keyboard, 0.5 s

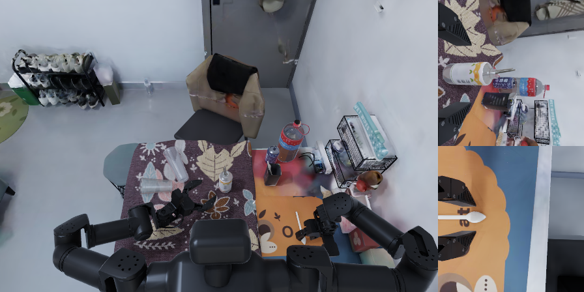R 397 1198 308, -1 100 -1, -100 -1 -8, 45. L -35 1099 500, 71 26 65, 68 0 -74, 95. Camera 1245, 1 83 55, 100 -1 0

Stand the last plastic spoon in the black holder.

R> d1 f5 x10
